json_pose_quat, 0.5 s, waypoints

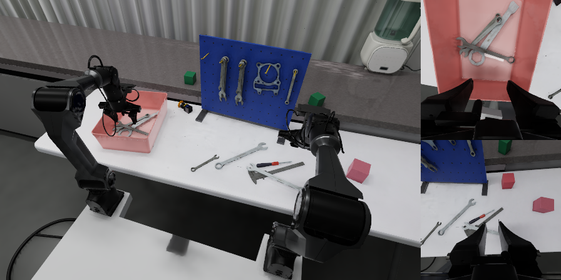R 300 -289 202, 57 1 -82, 1 -100 -1, 23. L 281 371 138, 13 4 -99, 19 -98 -1, 70. Camera -303 -180 765, 66 22 -72, 32 -95 0
{"right": {"position": [0.300, -0.289, 0.202], "rotation": [0.005, -0.954, -0.005, -0.301], "gripper": 0.023}, "left": {"position": [0.281, 0.371, 0.138], "rotation": [0.012, -0.993, -0.093, -0.067], "gripper": 0.070}}

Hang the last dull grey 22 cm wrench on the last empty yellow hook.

{"right": {"rotation": [0.003, -0.955, -0.008, -0.298]}, "left": {"position": [0.314, 0.373, 0.120], "rotation": [0.020, -0.932, 0.352, -0.079]}}
